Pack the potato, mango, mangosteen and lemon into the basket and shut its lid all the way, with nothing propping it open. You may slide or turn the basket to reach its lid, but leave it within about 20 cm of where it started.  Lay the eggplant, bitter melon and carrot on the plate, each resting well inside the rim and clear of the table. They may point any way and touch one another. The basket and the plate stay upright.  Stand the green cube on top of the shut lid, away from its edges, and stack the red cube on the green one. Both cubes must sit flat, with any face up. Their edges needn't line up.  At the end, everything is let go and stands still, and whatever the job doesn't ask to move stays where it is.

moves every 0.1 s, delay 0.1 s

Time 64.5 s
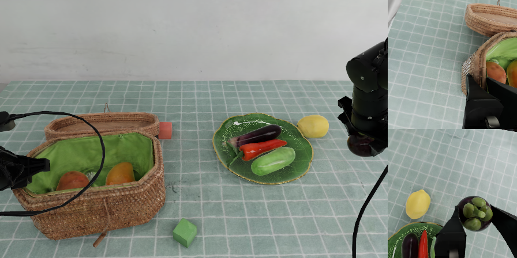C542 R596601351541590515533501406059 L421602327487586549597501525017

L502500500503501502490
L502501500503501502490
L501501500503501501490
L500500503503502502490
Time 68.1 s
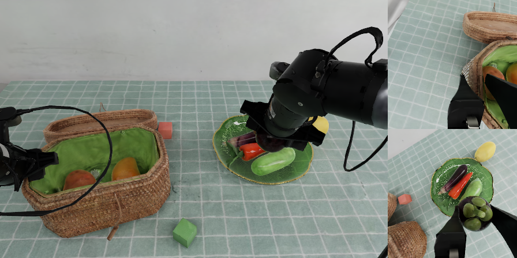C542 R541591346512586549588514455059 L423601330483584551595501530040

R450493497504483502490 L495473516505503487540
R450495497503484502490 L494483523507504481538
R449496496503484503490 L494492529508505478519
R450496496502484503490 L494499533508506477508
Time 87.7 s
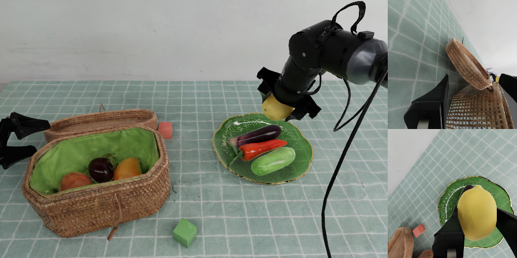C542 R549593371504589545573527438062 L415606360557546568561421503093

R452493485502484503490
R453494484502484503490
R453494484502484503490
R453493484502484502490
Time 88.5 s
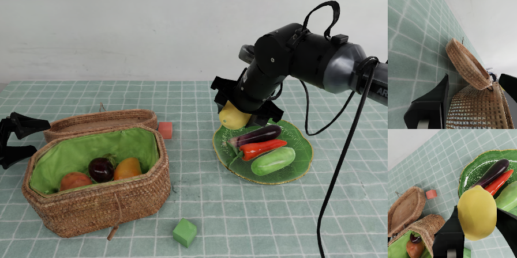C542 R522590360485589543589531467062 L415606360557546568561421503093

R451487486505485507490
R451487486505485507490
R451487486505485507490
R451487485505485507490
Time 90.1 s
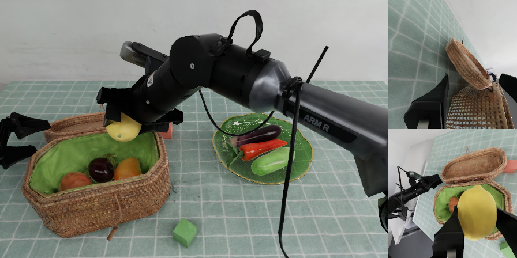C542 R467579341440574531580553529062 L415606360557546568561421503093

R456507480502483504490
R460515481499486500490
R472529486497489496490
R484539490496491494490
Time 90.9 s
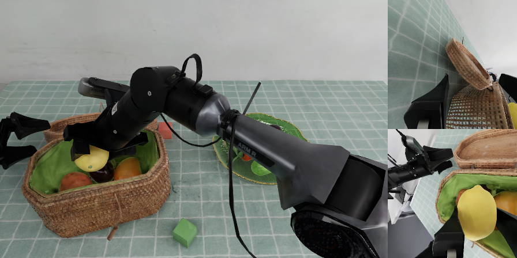C542 R453595335437577513573552544062 L415606360557546568561421503093

R496521499499499496490
R496521499500499496490
R496522498499499496490
R496517497
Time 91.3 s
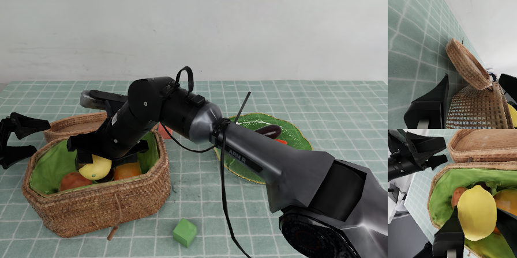C542 R453601335441580512575550544062 L415606360557546568561421503093

R496513497
R496510497500499498490
R496512497
R496513497
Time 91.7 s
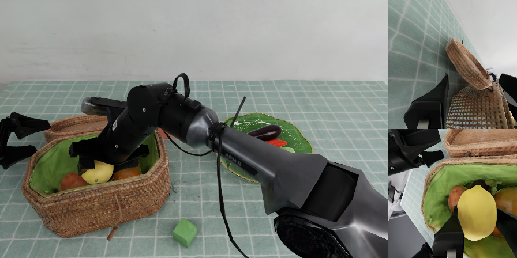C542 R453604335442581511576549544062 L415606360557546568561421503093

R496513497500500498490
R495514497
R496513497
R496513497
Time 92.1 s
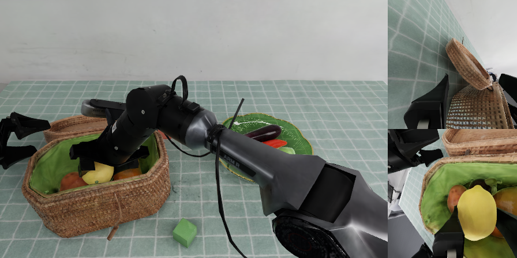C542 R453605335443581511576548544062 L415606360557546568561421503093

R496513497
R497513497
R497513497499500498518
R497513497499500498518
R497512498499500498512
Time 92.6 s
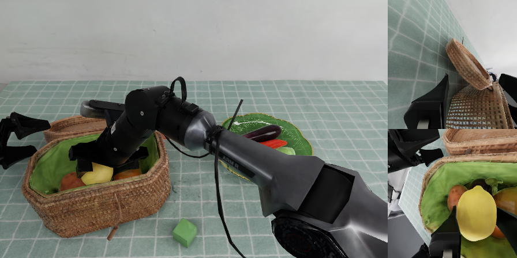C542 R452607334443582510576547544072 L415606360557546568561421503093

R498503499
R499496500
R499492500
R499493500
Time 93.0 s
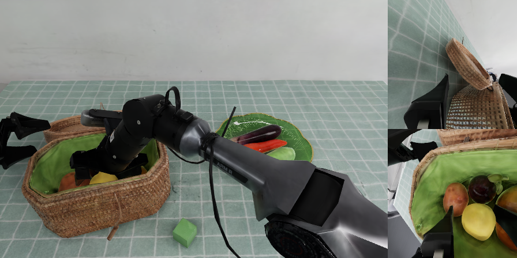C542 R452611334445583510577546543079 L415606360557546568561421503093

R500495500
R500498499
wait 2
R500487499501500502500
R501474499501500505500
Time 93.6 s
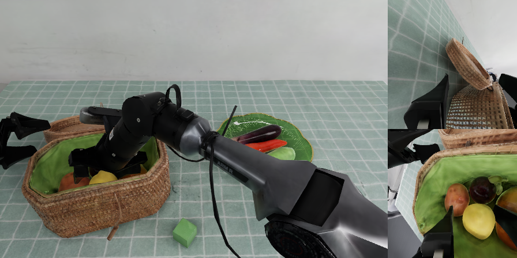C542 R452609334444582510577547544079 L415606360557546568561421503093

R502464500502500507500
R502459502503501508500
R507461506504502508500 L507504507
R512464509504502507500 L514508515
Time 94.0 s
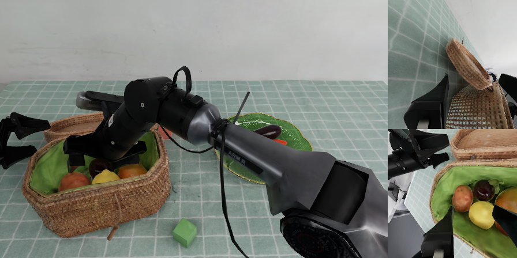C542 R452599333441580512575549545079 L415606360557546568561421503093

R522471515505505503500 L519511522
R529476520506507499500 L522513526
R534483524507508497500 L520513525
R536488526507508495500 L518512524
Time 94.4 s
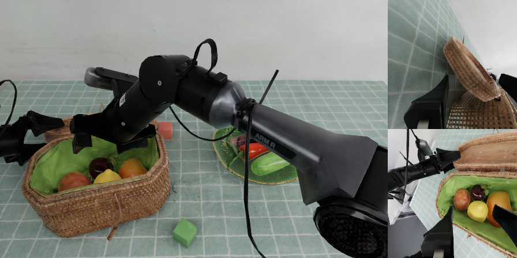C542 R457588335438576517574550545079 L420609365558546567560420503093

R538491526507509495500 L510499522505502506500
R539493526507509495500 L503486520510505509500
R539492525507509495500 L498476518513507512500
R538491526507508496500 L497470516515508514500
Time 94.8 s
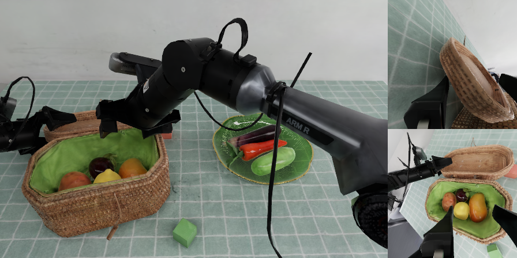C542 R470584342445579528581541542079 L423610372557545568563423498093

R538490526508509497500 L499467512516509515500
R538490525508509498500 L502464508517510515500
R538490525509509498500 L504461504518510514500
R538490525509509498500 L505457501519510515500
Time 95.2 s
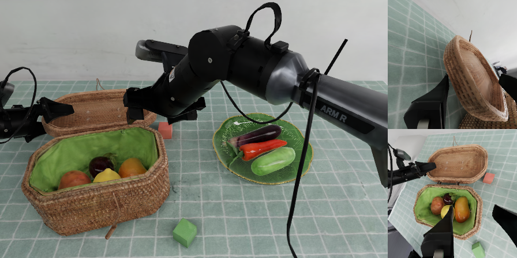C542 R482581348451578539586534538079 L422604376557544570573433483093

R539491525509509498500 L507455498519510515500
R539491525509509498500 L509453495519511514500
R539493525510510498500 L512454491519511514500
R539495525510510499500 L513455488519511514500
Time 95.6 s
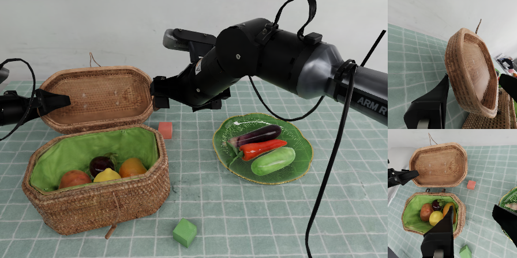C542 R494578354458576550590528533079 L422594376557540572579449466093

R539500525510510499500 L515457483519510515500
R539503525509509498500 L516461479518510514500
R536509523508508498500 L517466476518509514500
R531512520508507498500 L519469474517509513500
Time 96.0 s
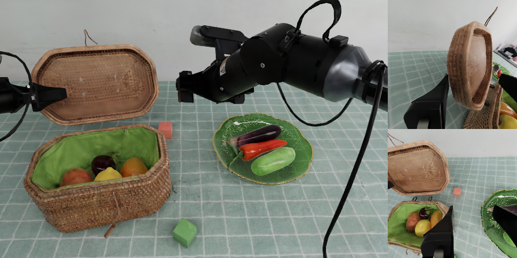C542 R505578361465572560594523527079 L425583372558536573582470451093

R520509514506504499500 L519472473516508512500
R511504509504502500500 L519475472516508511500
R505499505 L517478472511506507500
R503498504 L515481473507504503500
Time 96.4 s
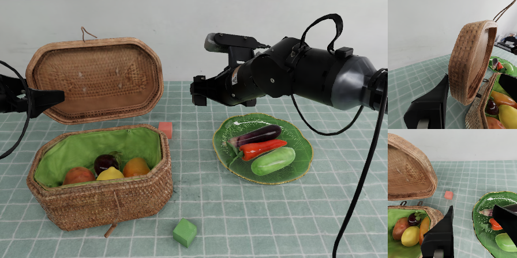C542 R511581364469569565595520524079 L428576364558533575581489442093

R503499504 L513484473504503500500
R503500504 L512486472502502499500
R503501503 L512489471501502498500
R502501502 L512492471500502497500
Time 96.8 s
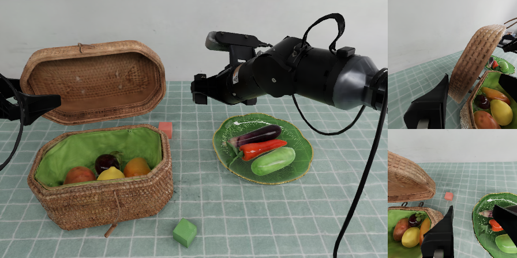C542 R511580364469568566595520524079 L430573357558531575580493441093

L510498470499501496500
L508503468498500496500
L498513472496497501500
L489522477495495506500
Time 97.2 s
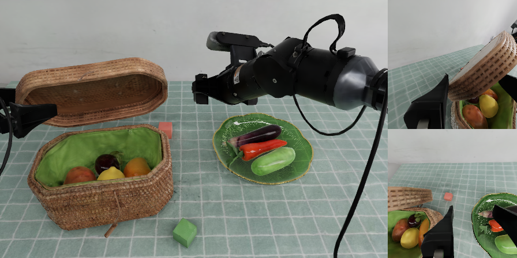C542 R512580365469568566595520524079 L432572347559530575580489441093

L483529480493490502500
L481533481492486496500
L481535481491484490500
L482534481492483488500
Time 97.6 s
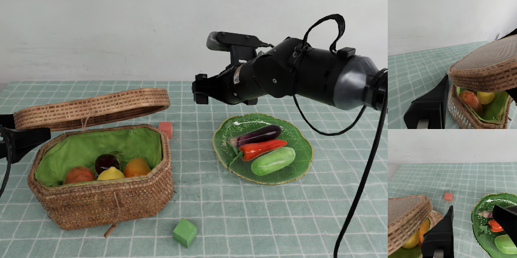C542 R512580365469568566595520524079 L428581340552536577585483450093

L485534482492483486500
L487536483492483485500
L486535483492484485500
L484533482492484486500
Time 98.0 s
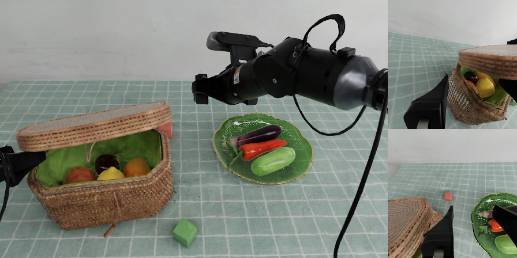C542 R512580365469568566595520524079 L425591334545535582588468465093

L481523481495487491500
L480514481497491494500
L482507484499494497500
L489504487501497498500
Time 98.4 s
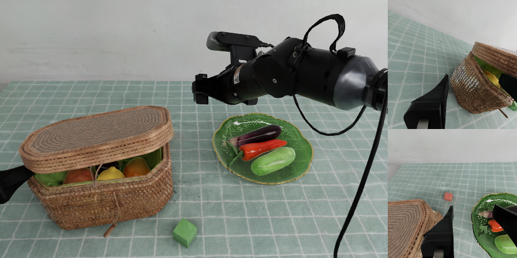C542 R512580365469568566595520524079 L418599328535537586588456483093

L495504488
L497505489500499498500
L498505490
L499505491
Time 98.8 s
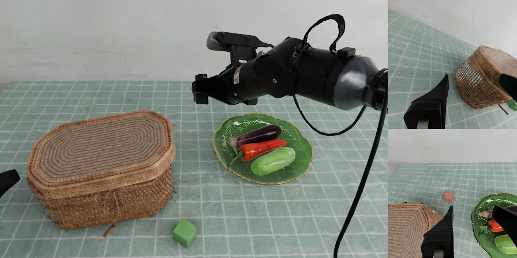C542 R512580365469568566595520524079 L412599325532537587588455487093

L499504491501500498500
L499504491501499498500
L499504492
L502504494
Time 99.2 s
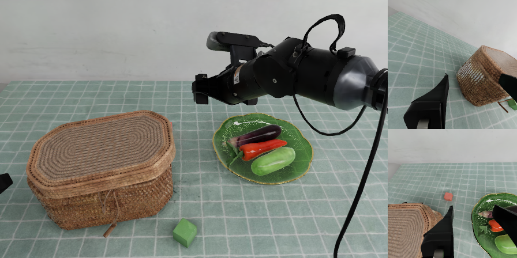C542 R512580365469568566595520524079 L410599323531537588588454489093

L504504496
L505503497
L506503497
L505503498
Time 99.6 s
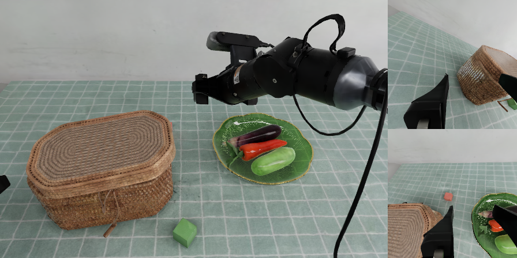C542 R512580365469568566595520524079 L410599322530537588588453489093

L503502498
L502502499
hold
hold
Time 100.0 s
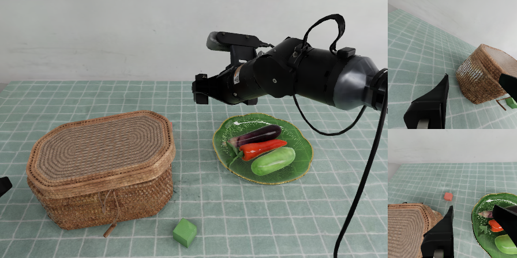C542 R512580365469568566595520524079 L411600322531537587587453489093

hold
R509500491499500499500 L506489499497501501500
R518500483 L513477498495502502500
R527500475499500498500 L518468498492502503500
R529498472500499497500 L521464498491502505500
R529497471500498497500 L523466498490502505500
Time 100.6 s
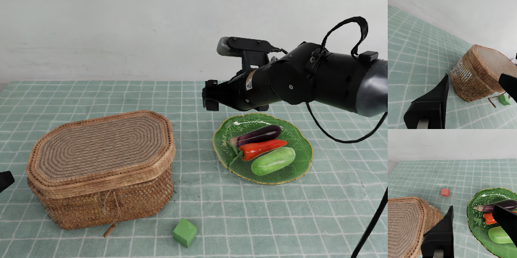C542 R517581361470570565595519523079 L415595321534540585587453488093

R529497471500498497500 L525468498490502505500
R529498471500498497500 L528471497490505506491
R529498471 L530474497491508508491
R528499471500499498500 L533478496492510508482
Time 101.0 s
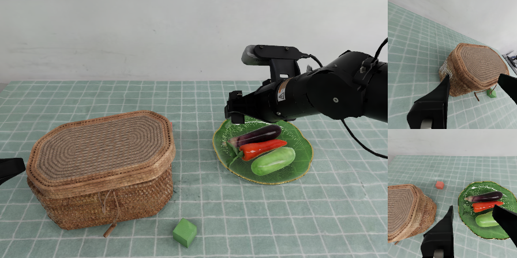C542 R527580351472571565596515524079 L424585319537551578588455488090

R528499471500499498500 L535481496493511509482
R528499470499500498500 L537484497494511508487
R529499470499500497500 L537486497495510508495
R529500470498501497500 L537487498496509508500
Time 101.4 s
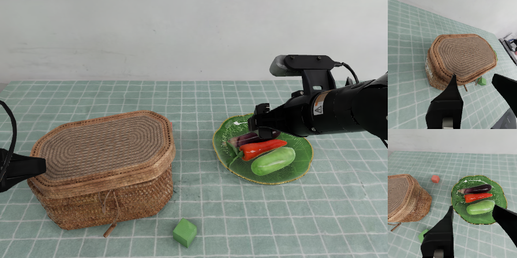C542 R536579342474571565596513525079 L438580317544562565589459478067

R530502469498501497500 L536486499496509508500
R531502468497501497500 L537485499497509508500
R531503468497501497500 L537485499498509509500
R528503470497500497500 L538485500499508509500
